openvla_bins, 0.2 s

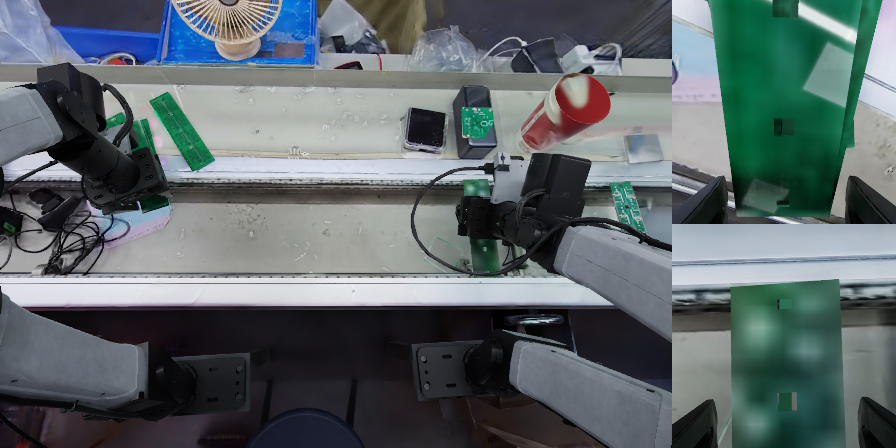R 261 -23 618, -3 -19 98, 100 2 3, 70. L -323 -46 586, -3 28 96, 91 -40 14, 57. Camera 684, 3 -30 -95

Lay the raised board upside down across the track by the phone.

128 128 128 128 128 128 182 128 128 128 128 128 128 147
